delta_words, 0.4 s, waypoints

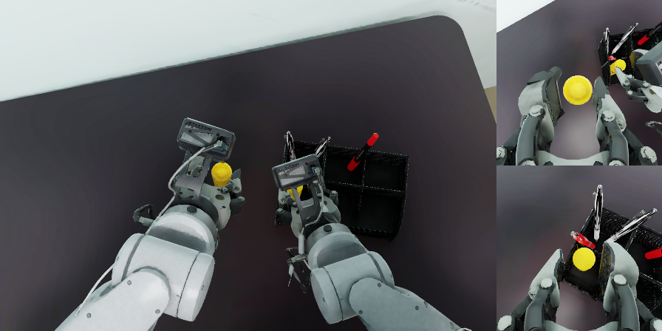R 80 1018 268, -27 58 77, 94 0 33, 40. L -39 878 247, 23 69 69, 95 -1 -31, 32. Camera 1164, 0 96 28, 100 0 0

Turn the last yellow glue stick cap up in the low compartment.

R right 1 up 14 away 1 tipleft 1 close 1 L down 1 tipnear 1 ccw 1 tipright 1 close 32
